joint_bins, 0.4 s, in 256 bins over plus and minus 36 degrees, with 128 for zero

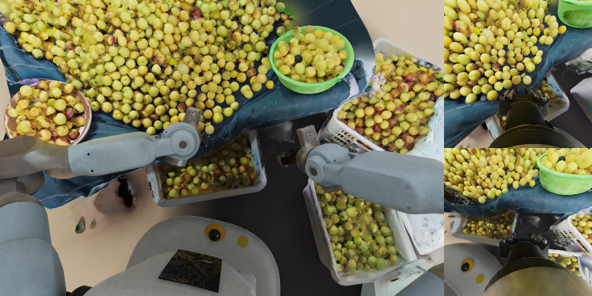R joints 46 51 -121 108 117 -11 20, 427 -173 418, 26 20 -95, 52 -85 -4, 42. L joints 14 -50 49 -102 -112 24 -67, 440 110 370, 33 -3 -94, -9 -100 0, 28. Camera 175 -23 1357, 24 5 -97, 21 -98 0

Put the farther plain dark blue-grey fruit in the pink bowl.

128 128 128 128 128 128 128 103 126 131 127 121 124 128 123 57
